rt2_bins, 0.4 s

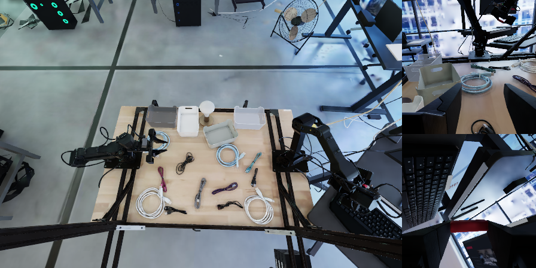R -184 -707 225, 0 -88 -48, 81 -28 51, 50. L 20 215 195, 4 -100 -3, -100 -4 -9, 38. Camera -301 17 1027, 43 1 -90, 2 -100 -1

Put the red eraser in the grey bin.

0 119 168 129 146 98 82 225 128 128 128 128 128 127 135
